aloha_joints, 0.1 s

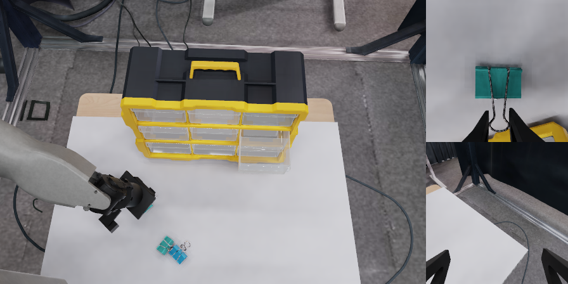R joints 31 -4 -2 127 -4 -27 1, 440 -236 230, 93 2 -37, 2 -100 0, 89. L joints 8 58 -63 -116 -86 -12 61, 326 219 40, 35 6 -94, -12 99 2, 19. Camera 293 -88 948, 26 31 -91, 76 -65 0
[0.143, 1.015, -1.104, -2.030, -1.499, -0.204, 1.060, 0.22, 0.546, -0.062, -0.033, 2.210, -0.061, -0.475, 0.019, 0.99]

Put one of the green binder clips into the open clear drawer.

[0.142, 1.015, -1.104, -2.030, -1.500, -0.201, 1.059, 0.00, 0.546, -0.062, -0.033, 2.210, -0.061, -0.475, 0.019, 1.00]
